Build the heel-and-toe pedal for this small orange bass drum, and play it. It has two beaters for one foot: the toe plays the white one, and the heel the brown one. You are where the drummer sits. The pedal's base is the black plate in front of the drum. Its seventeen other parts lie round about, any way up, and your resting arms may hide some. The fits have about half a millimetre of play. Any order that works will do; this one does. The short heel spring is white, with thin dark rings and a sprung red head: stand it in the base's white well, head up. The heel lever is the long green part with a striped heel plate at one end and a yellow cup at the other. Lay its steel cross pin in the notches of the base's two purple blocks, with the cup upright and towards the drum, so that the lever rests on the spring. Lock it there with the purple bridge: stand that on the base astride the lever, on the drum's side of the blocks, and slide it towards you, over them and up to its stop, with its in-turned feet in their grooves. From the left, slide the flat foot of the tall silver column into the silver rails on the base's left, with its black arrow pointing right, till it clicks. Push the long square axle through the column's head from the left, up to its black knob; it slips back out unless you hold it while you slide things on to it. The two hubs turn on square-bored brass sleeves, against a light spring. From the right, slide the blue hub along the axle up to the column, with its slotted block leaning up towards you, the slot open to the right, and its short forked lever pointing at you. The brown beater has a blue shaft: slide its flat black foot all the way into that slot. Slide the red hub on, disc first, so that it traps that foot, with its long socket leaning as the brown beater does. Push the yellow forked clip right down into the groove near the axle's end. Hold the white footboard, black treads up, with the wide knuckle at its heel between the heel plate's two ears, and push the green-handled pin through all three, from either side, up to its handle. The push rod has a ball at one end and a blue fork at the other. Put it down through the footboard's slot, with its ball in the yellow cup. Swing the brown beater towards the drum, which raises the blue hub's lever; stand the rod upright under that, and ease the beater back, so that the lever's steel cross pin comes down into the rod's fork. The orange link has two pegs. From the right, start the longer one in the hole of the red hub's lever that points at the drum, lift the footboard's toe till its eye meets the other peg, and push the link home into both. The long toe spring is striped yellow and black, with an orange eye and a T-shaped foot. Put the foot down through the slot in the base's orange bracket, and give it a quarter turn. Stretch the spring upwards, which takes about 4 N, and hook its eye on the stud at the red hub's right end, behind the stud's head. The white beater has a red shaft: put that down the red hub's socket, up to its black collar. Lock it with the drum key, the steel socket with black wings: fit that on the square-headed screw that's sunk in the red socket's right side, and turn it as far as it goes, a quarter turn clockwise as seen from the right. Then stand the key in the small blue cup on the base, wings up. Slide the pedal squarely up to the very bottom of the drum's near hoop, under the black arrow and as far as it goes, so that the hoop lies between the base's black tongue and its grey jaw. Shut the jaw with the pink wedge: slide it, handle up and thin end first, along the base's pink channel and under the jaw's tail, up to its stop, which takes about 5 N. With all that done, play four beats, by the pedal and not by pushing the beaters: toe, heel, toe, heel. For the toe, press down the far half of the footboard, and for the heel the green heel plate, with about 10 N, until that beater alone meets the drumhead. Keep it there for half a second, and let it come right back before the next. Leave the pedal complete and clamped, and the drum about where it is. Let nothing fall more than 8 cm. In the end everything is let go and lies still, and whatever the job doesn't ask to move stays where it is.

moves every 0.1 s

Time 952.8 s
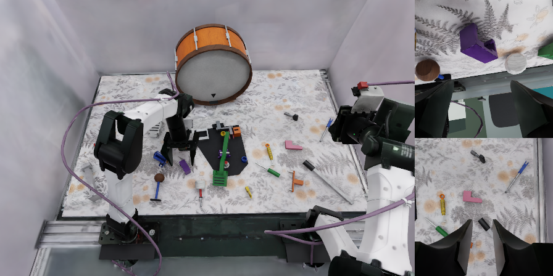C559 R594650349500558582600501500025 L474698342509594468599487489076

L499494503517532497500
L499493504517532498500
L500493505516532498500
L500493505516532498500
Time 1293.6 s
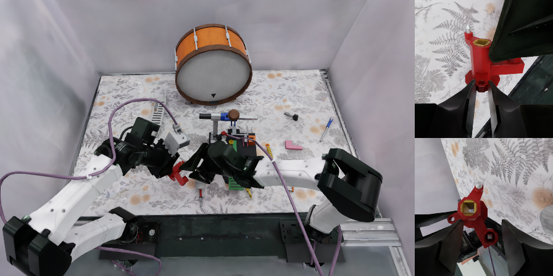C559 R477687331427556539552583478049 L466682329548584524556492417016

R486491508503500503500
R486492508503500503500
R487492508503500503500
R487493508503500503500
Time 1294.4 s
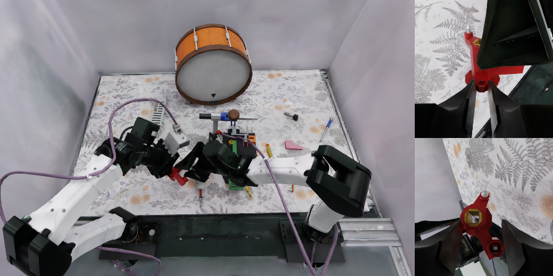C559 R473688333426555539551583479049 L466682329547585524556492417016

R492493507503501502500
R493492507503501502500
R494492507503501502500
R494492506503501502500
R494492506503501502500
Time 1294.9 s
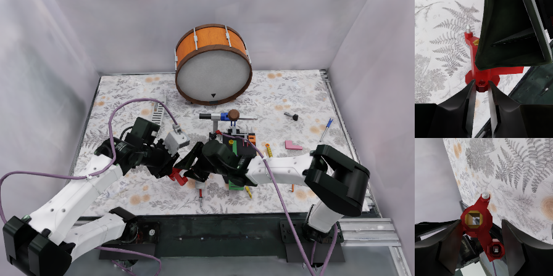C559 R473688333426555539551583479049 L466682329547585524556492417016

R495492506503501502500
R496494505
R498496503
R500499502
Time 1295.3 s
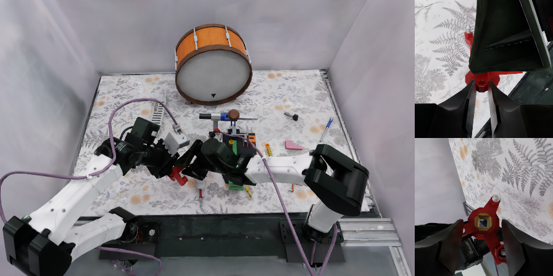C559 R471686334426553541549585480049 L466682329547585524556492417016

hold
hold
hold
R500501500499500500460
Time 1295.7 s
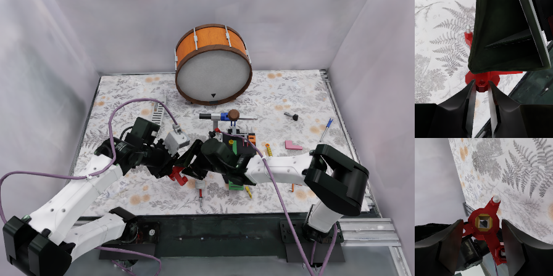C559 R472686335426553542549585481043 L466682329547585524556492417016

R500501500499500500460
R500501500499500500464
R500499500499500500473
R500500499499500500473
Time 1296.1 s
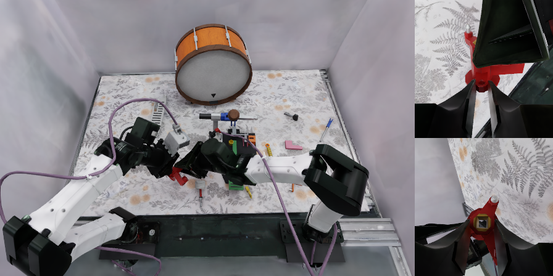C559 R472686335426553542550585481028 L466682329547585524556493417016

R500499499500500500473
hold
R500500499
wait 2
L501500500501500499514
L501500499500500499514
L501500500500500499513
L498502499
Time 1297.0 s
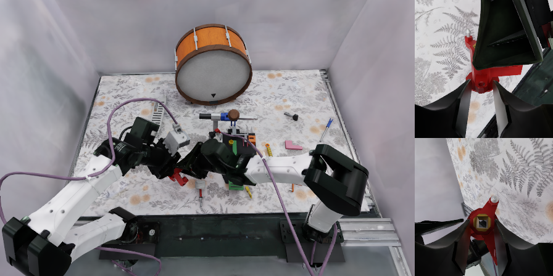C559 R472687334426554541550584480028 L467681330550583525555492417029

R499498501 L497503498
R499498501 L497504498
R499498501 L497504498
R499498501 L497503498
R499498501 L497503498
R499498501 L497503498
R499498501 L497503498
R499498501 L497503498
R499498501 L497503498
R499498501 L497503499
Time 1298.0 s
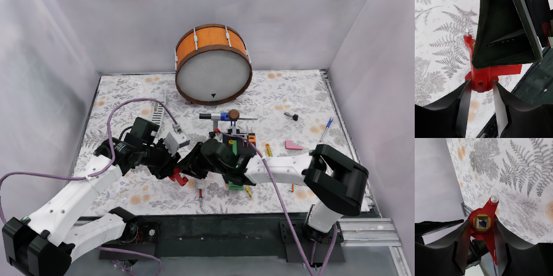C559 R472687334426554541550584480028 L467681329549583525555492417029

R499498501 L498502500
R499498501 L499502500
R499498501 L499502500
R499498501
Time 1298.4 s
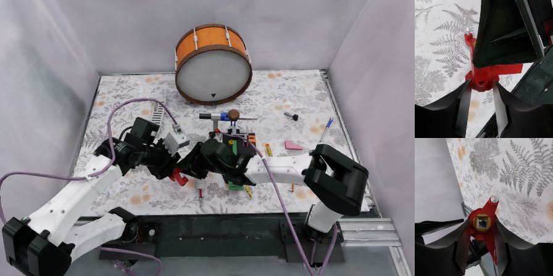C559 R472687334426554541550584480028 L467681329549584525555492417029

R499498501
R499498501
R499498500
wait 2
L497498499
L495495499
L491489497
L489482496
L488474495
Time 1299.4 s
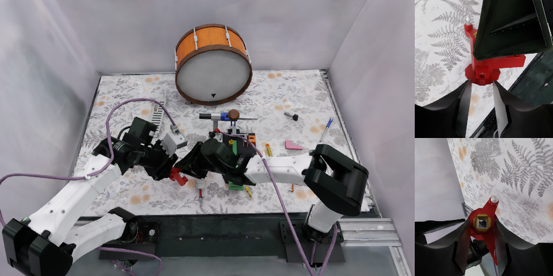C559 R472687334426553541550584481028 L464682328546586523556491418029

L489466495503502498500
L496466499503505496500
L502470503502507494500
L514475514501512490500
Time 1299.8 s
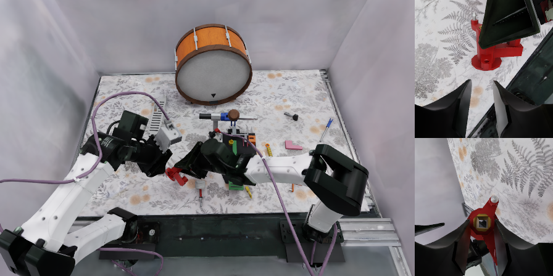C559 R472687335426553542550584481028 L461673329548585524555493417029

L524480524501516487500
L524483522501515488500
L527483526503516485515
L529480531506517482515
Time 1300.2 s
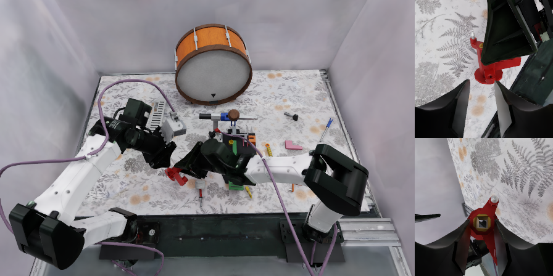C559 R472687335426553542550584481028 L466673335556582514544485411038

L527479532507515483510
L529481537509516481500
L530481538510516480500
L526480535510514481500
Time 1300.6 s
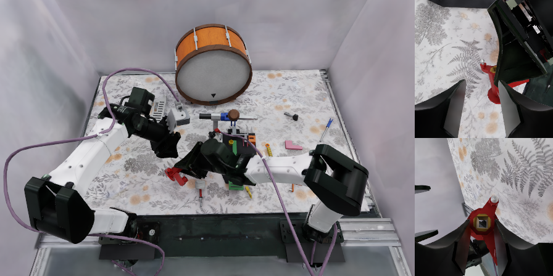C559 R472687334426553542550584481028 L472672343565575508532482407043

L526481539510514480500
L525482541511515478500
L522482536510513480500
R504495494 L521484538511513479500
